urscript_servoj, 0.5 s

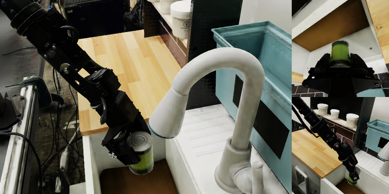R joints -33 12 40 -4 10 4, 281 -182 163, 42 -27 -86, 54 84 0, 41. Camera 247 -466 484, 15 77 -62, 97 -23 -5
servoj([-0.5721, 0.2136, 0.6900, -0.0613, 0.1790, 0.0742])
rq_move(39)

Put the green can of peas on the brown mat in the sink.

servoj([-0.5868, 0.4385, 0.6591, -0.0904, -0.0019, 0.0985])
rq_move(77)
